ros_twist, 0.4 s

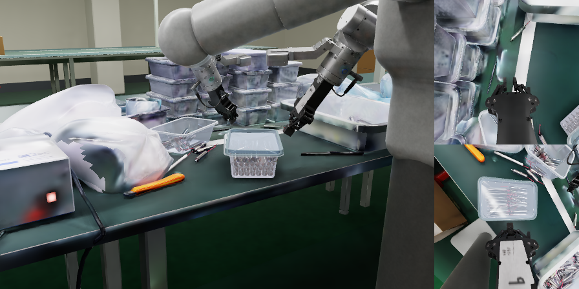R 262 123 92, 42 32 -85, 81 -56 19, 0. L 557 80 58, 26 -57 -78, -97 -19 -18, 18. Camera -383 718 315, 81 -52 -28, -54 -84 0

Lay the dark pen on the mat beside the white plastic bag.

right_twist: {linear: {x: 0.002, y: -0.007, z: -0.015}, angular: {x: -0.02, y: -0.05, z: -0.01}}
right_gripper: {position: 0.000}
left_twist: {linear: {x: 0.103, y: -0.028, z: -0.014}, angular: {x: -0.27, y: 0.08, z: 0.45}}
left_gripper: {position: 0.024}
